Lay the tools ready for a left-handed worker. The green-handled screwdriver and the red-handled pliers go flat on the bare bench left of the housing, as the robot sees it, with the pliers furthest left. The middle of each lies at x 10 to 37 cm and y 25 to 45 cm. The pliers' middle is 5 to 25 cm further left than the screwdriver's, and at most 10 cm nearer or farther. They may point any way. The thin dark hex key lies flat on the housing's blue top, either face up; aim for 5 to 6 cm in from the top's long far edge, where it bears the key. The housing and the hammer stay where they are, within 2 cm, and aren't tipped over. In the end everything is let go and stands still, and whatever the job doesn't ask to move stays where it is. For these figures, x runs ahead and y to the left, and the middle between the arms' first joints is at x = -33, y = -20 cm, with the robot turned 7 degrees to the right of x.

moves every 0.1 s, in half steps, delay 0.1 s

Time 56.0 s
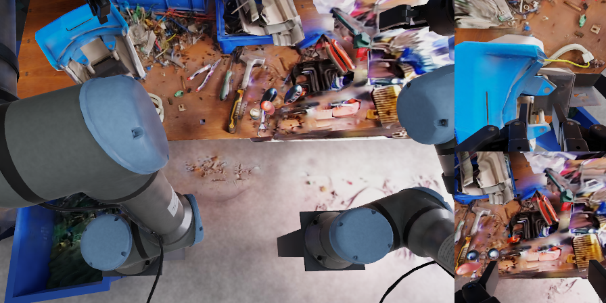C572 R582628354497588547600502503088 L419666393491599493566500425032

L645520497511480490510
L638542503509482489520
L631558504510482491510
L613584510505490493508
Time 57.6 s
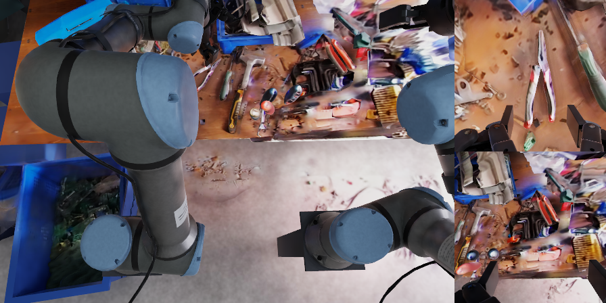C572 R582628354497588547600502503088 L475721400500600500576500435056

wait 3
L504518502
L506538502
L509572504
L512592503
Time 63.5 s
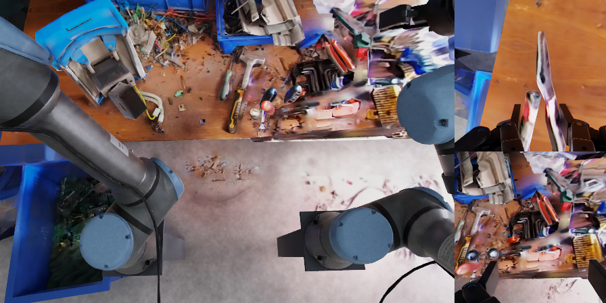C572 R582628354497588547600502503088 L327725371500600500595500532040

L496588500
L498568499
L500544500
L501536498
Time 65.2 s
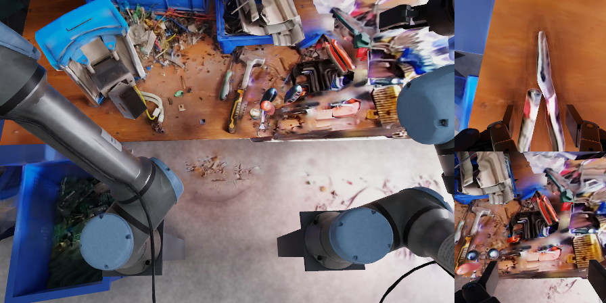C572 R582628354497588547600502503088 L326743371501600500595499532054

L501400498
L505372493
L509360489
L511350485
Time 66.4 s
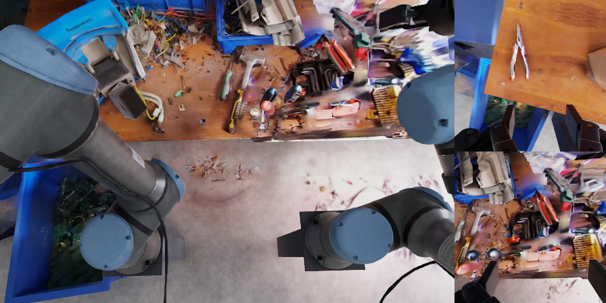C572 R582628354497588547600502503088 L338678366501600500595499531054

L636450504500518500500
L647478507500518500500
L647488507500516500500
L648498509500516500500
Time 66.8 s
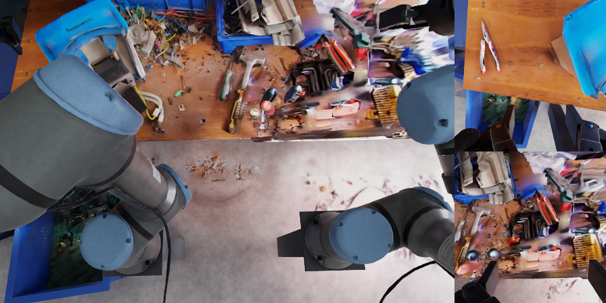C572 R582628354497588547600502503088 L366667367500600500598500519054

L646498510500516500500
L648498509502516501495
L647498509502516501495
L647498509500516500494
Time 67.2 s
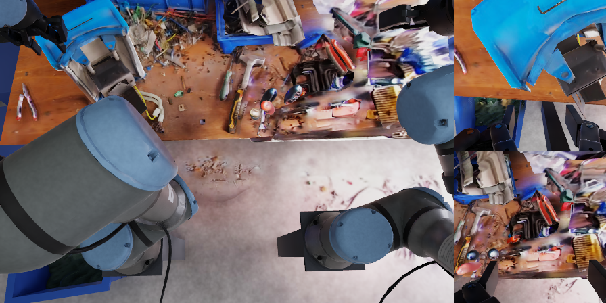C572 R582628354497588547600502503088 L392667369500600500600500509051

L647500509500516500500
L648498509500514500500
L649500508500516500500
L647500509500516500500
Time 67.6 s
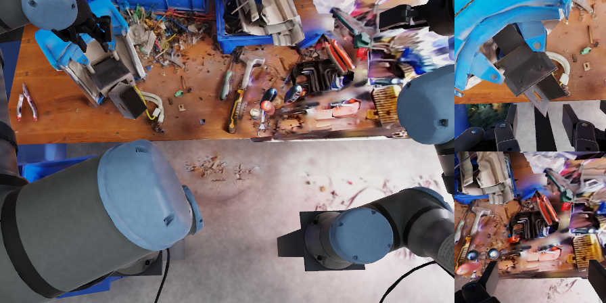C572 R582628354497588547600502503088 L416667371500600500600500501048

L647502509500516500500
L646514510500516500500
L644524514500518500500
L639544516500516500500
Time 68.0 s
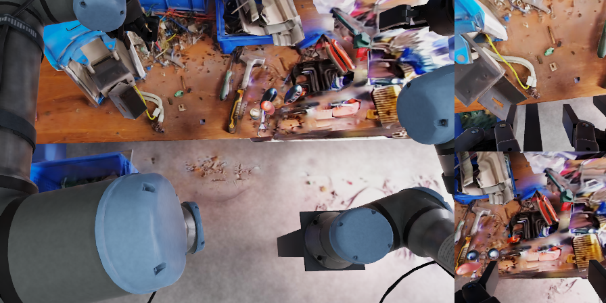C572 R582628354497588547600502503088 L442668372500600500600500491048

L633556516500516500500
L621578517500508500500
L612590518
L598608520
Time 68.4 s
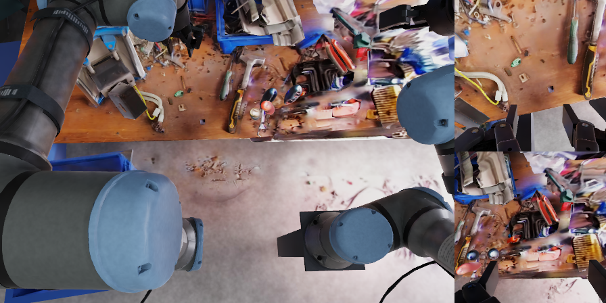C572 R582628354497588547600502503088 L469680376500600500598500481048

L589616521
L576626520
L570628519
L557616518
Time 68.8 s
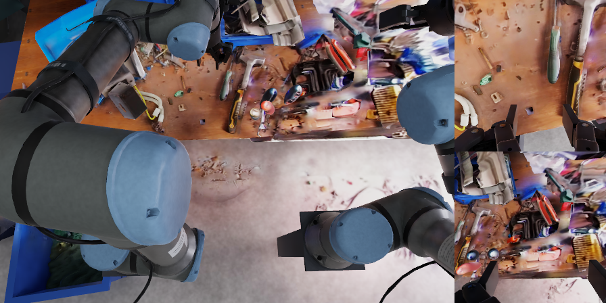C572 R582628354497588547600502503088 L485701380500600500598500481048

L552604516
L536574511
L529556508
L514526504
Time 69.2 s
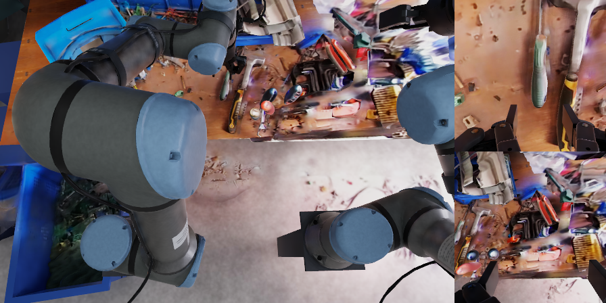C572 R582628354497588547600502503088 L493718383500600500598500481048

L506512501
hold
hold
L502518505
L502536510500502500500
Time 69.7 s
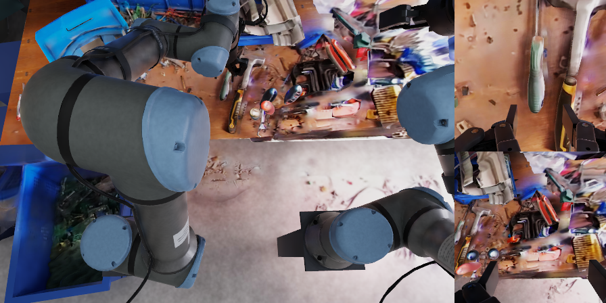C572 R582628354497588547600502503088 L494720383500600500598500481048

L504572517
L502592520500504500500
L501594513
L499582506
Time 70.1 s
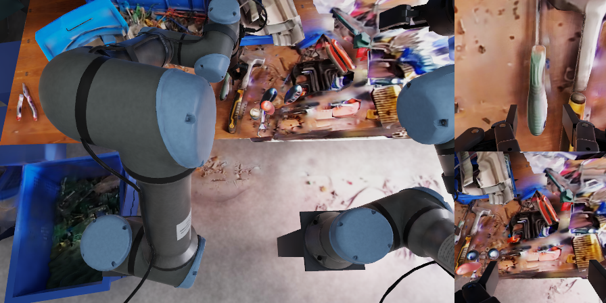C572 R582628354497588547600502503088 L495730386500600500598500480048

L500558500
L500548500
L499524497500500500460
L499512497500500500460
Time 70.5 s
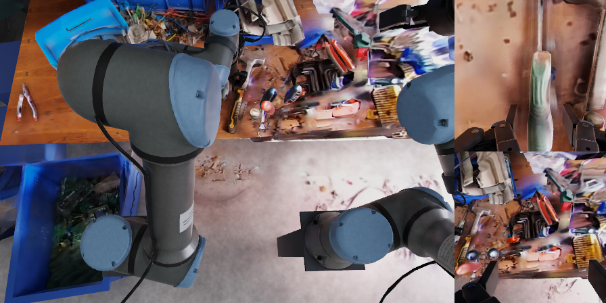C572 R582628354497588547600502503088 L495742387500600500598500480048

L500502500500500500460
L500500500500500500470
L500500500500500500479
L500500500500500500479
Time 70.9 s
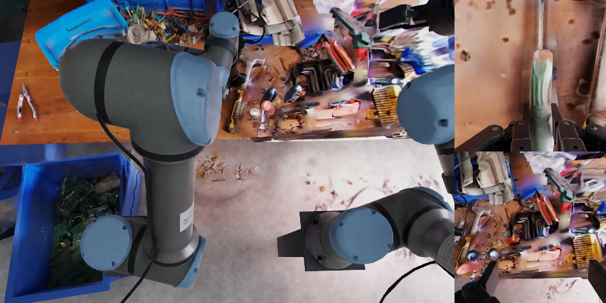C572 R582628354497588547600502503088 L495744387500600500598500480021

L496484494500500500479
L493468486
L485440470
L479426458
L470400454
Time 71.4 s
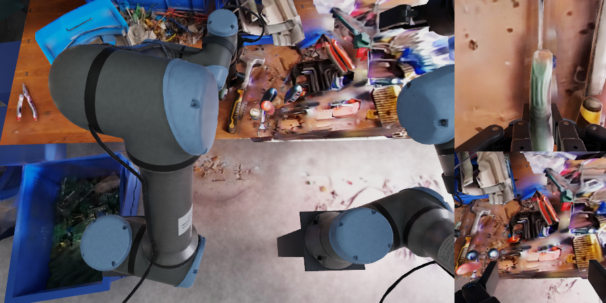C572 R582628354497588547600502503088 L493737383500600500598500480021

L464384458
L460368472
L460364481
L461360490
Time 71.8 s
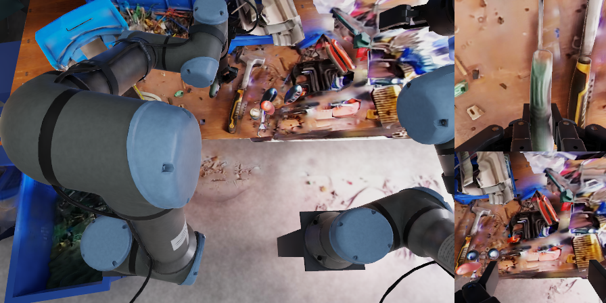C572 R582628354497588547600502503088 L487717376500600500598500480021

L459358489
L453362488
L447364486
L432374486
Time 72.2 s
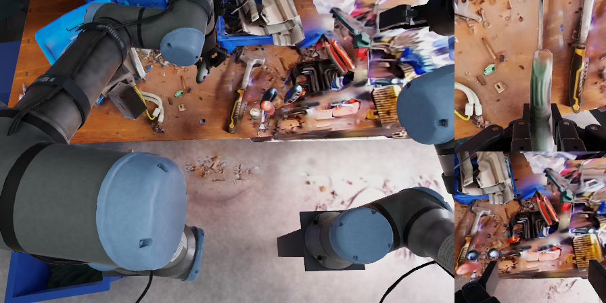C572 R582628354497588547600502503088 L479692374500600500598500480021

L419382485
L399402482500494500490
L386416481500488500490
L372440480502482501490
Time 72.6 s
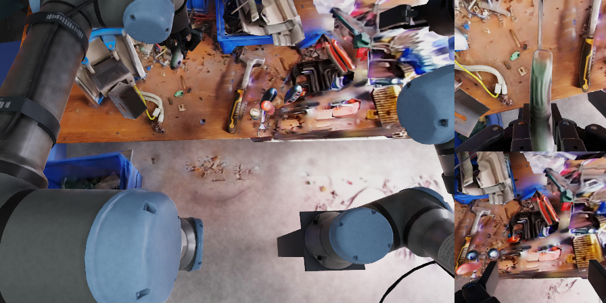C572 R582628354497588547600502503088 L464672371500600499598500482021

L365456481502480501490
L360478481502480501490
L358490480500480500490
L356498480500482500490
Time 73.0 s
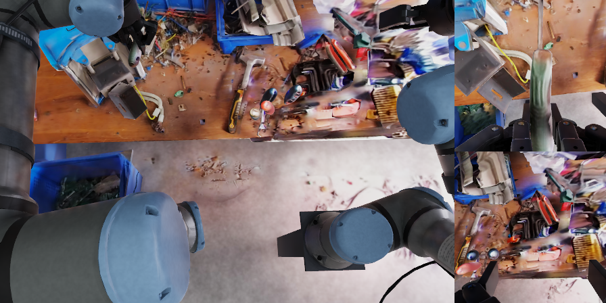C572 R582628354497588547600502503088 L439665368500600500600500494021

L356498480500482500490
L358498480500482500490
L359498478500482500490
L359500478500482500490
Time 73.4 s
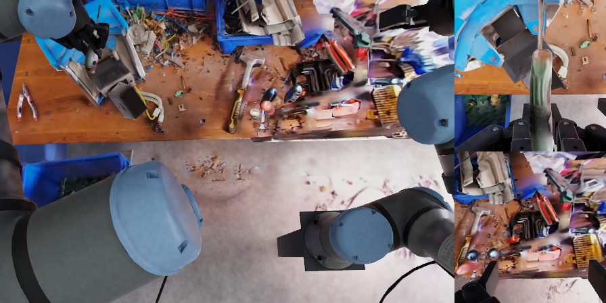C572 R582628354497588547600502503088 L413665364500600500600500505021

L358500480500482500490
L357500482500480500490
L357500484500480500490
L357516484500480500490
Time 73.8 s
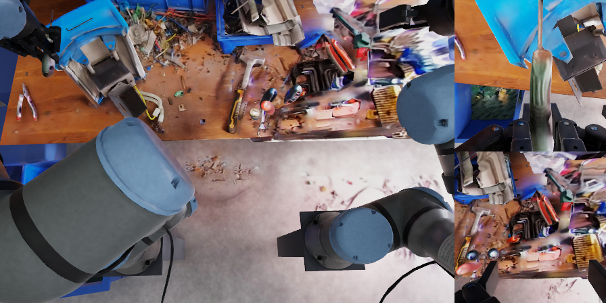C572 R582628354497588547600502503088 L388665360500600500599500517021

L360528487500480500490
L375556492500482500490
L388572497500484500490
L416604503500490500490
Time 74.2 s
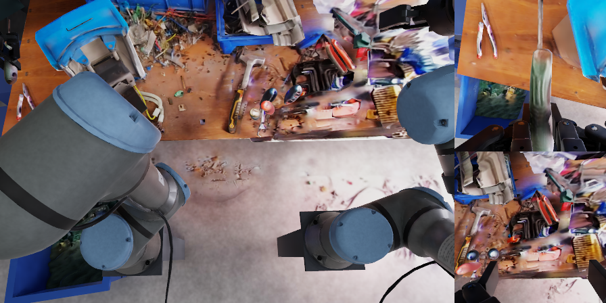C572 R582628354497588547600502503088 L364671359500600500596500529021

L434622506
L464638513
L477640514
L490644518
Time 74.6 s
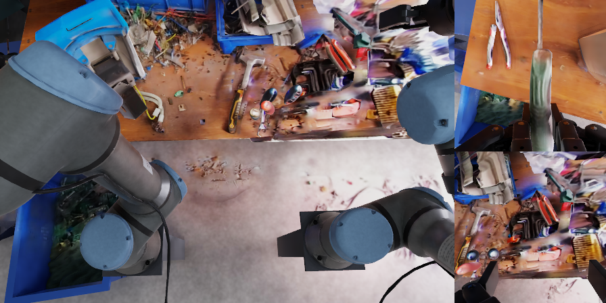C572 R582628354497588547600502503088 L352693360500600500595500532021

L494644519
L497642518
L497642516
L499630513
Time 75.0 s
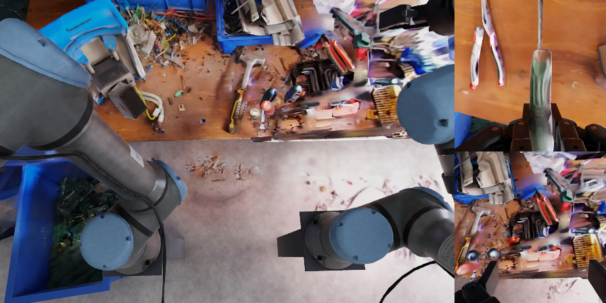C572 R582628354497588547600502503088 L351719363500600500595500532021

L501616507
L501584503
L502564501
L500542500
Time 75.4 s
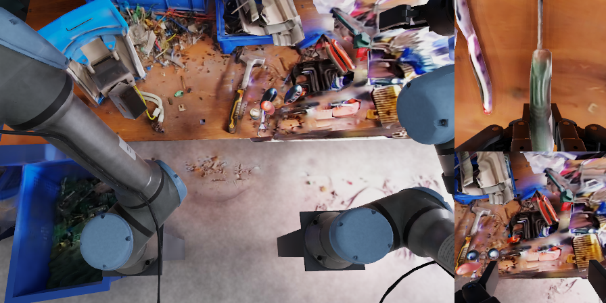C572 R582628354497588547600502503088 L351738365500600500595500532021

L503536499
L500520500
L500510500
hold
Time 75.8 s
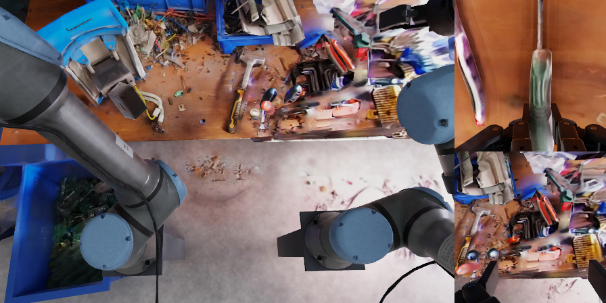C572 R582628354497588547600502503088 L351743365500600500595500532021

hold
L500500500500500500514
L500500500500500500514
L500500500500500500514
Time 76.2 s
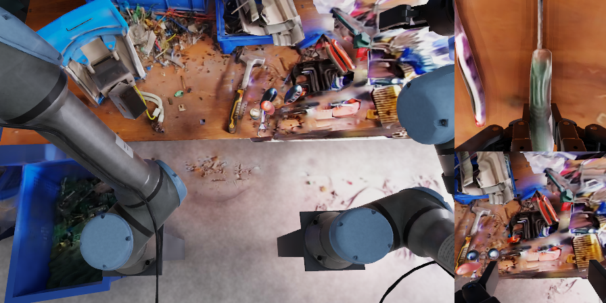C572 R582628354497588547600502503088 L351743365500600500595500532025

L500500500500500500507
hold
hold
L500482500
L500464500
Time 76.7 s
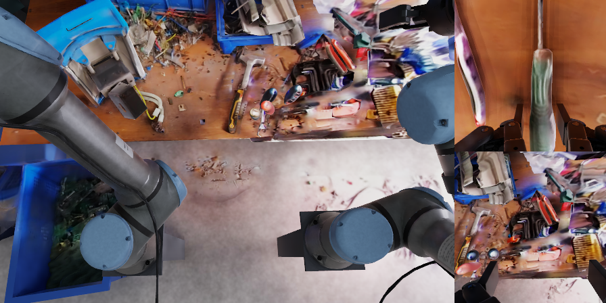C572 R582628354497588547600502503088 L351743365500600500595500532035

L498426499
L496404498
L492376494500500500514
L490366489500500500514
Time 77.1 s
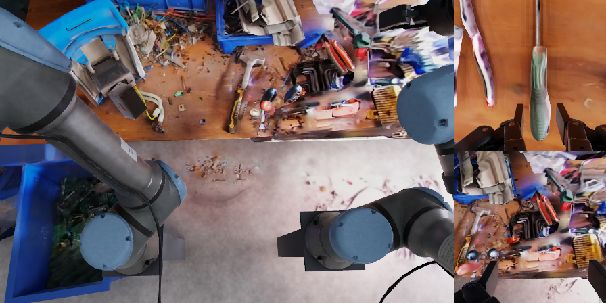C572 R582628354497588547600502503088 L351731364501600500595500532036

L488372488500500500520
L490386489501500503508
L491418492501500503510
L492438492
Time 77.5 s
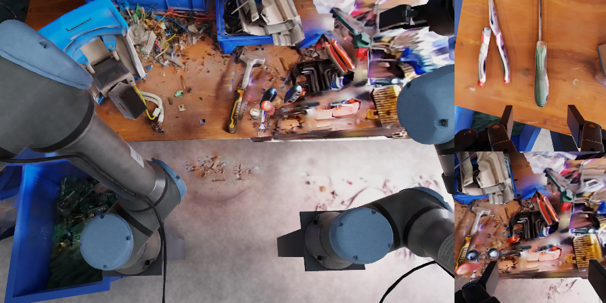C572 R582628354497588547600502503088 L349709362500600500595500532057

L495470496
L498484499
hold
hold
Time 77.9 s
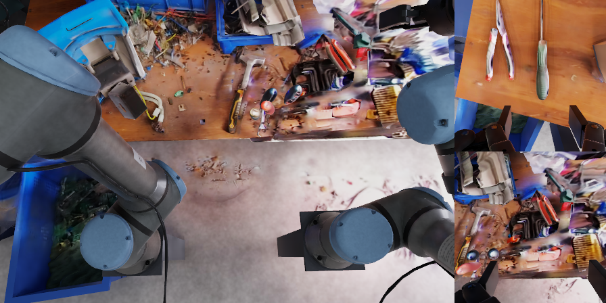C572 R582628354497588547600502503088 L348704362500600500595500532060

hold
hold
hold
hold
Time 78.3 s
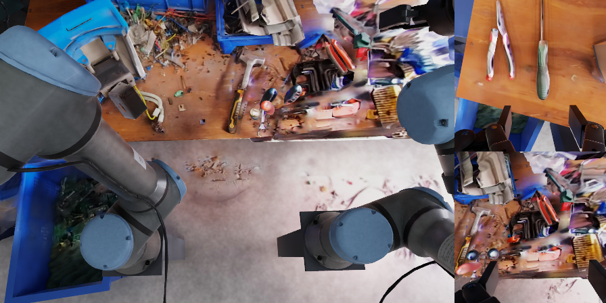C572 R582628354497588547600502503088 L348703362500600500595500532060

hold
hold
hold
hold
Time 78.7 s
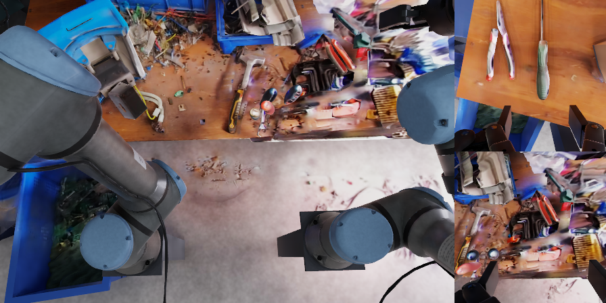C572 R582628354497588547600502503088 L348703362500600500595500532060

hold
hold
hold
hold
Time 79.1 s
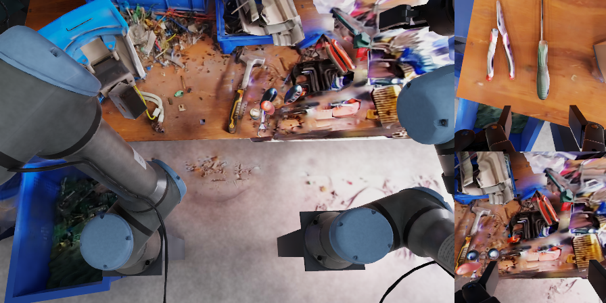C572 R582628354497588547600502503088 L348703362500600500595500532060

done
